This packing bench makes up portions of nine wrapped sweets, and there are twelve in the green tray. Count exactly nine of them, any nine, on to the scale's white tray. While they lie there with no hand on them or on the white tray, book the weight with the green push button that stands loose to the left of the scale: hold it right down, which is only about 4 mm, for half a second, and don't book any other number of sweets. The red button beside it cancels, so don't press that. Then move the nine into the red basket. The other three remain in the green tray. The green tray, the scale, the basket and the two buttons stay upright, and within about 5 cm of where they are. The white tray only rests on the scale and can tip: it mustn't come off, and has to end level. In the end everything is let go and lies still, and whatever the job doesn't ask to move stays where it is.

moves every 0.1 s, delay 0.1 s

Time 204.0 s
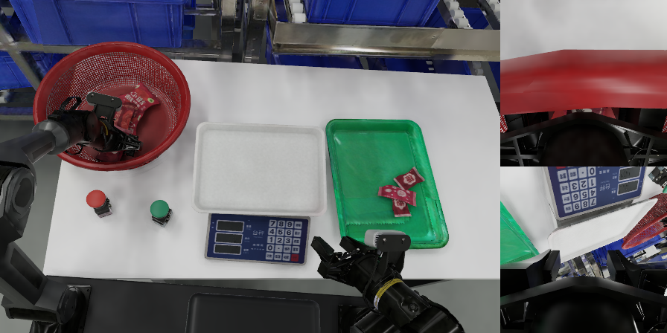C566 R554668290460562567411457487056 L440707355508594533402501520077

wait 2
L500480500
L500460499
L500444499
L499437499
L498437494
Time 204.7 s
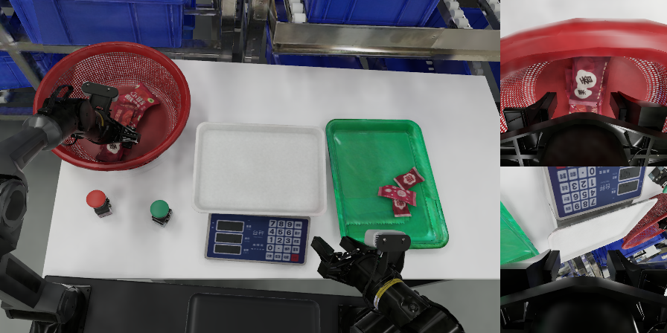C566 R554668290460562567411457487056 L440693356509594533402502520077

L498437489
L497438479500499501505
L496438472500499502505
L495441464500500502506
L495443460
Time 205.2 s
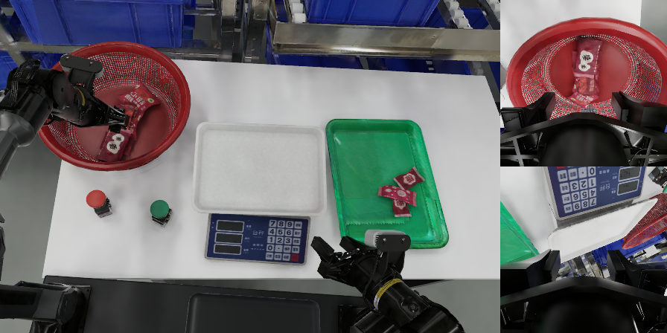C566 R554668290460562567411457487056 L439667349509594534402502520084

L496463472
L497483485
L497497496
L497500499
L497500500
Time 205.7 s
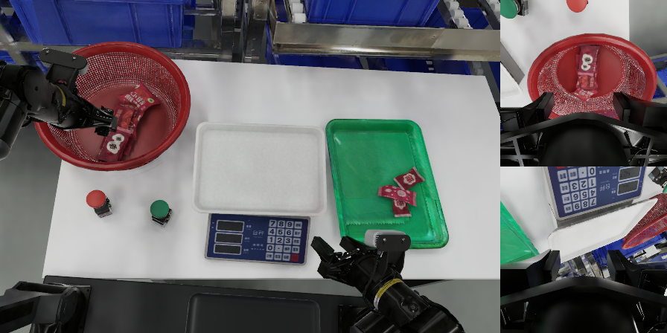C566 R554668290460562567411457487056 L439658342509594534402502521085

L497500500
L498500500
hold
hold
hold
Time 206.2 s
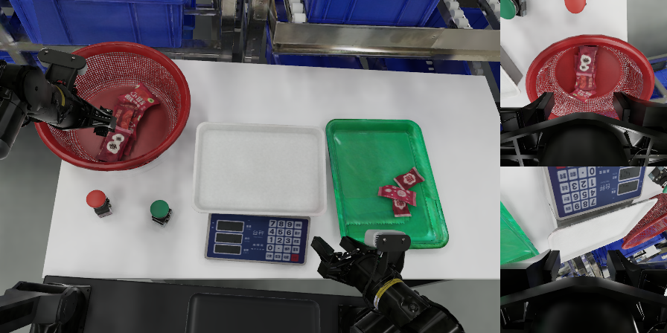C566 R554668290460562567411457487056 L438658342508594534402501520085

hold
hold
hold
hold
hold
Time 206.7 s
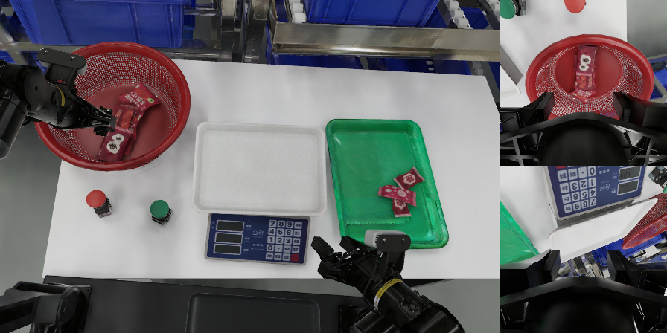C566 R554668290460562567411457487056 L438658342508594534402501520085

hold
hold
hold
hold
hold
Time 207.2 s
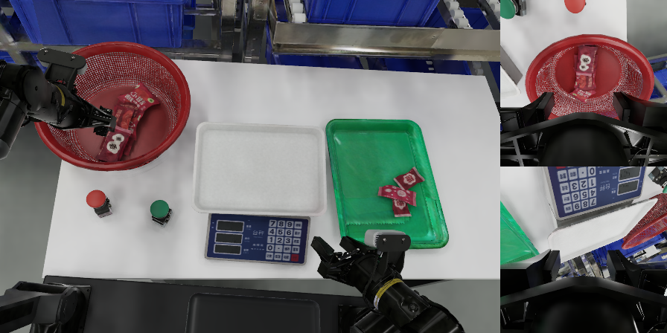C566 R554668290460562567411457487056 L438658342508594534402501520085

hold
hold
hold
hold
hold
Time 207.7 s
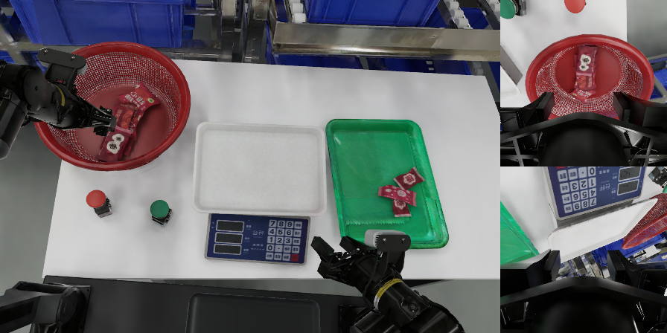C566 R554668290460562567411457487056 L438658342508594534402501520086

done
